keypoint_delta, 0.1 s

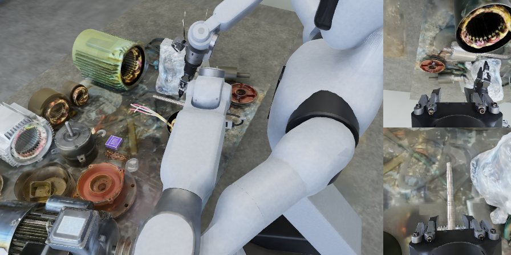R -40 820 918, -25 96 9, 36 0 93, 49. L 74 624 692, 11 65 75, -99 0 15, 47. Camera 935, 0 75 66, 100 0 0

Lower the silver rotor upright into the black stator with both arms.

R498515502502499504498499496 L500500500496500501505500499
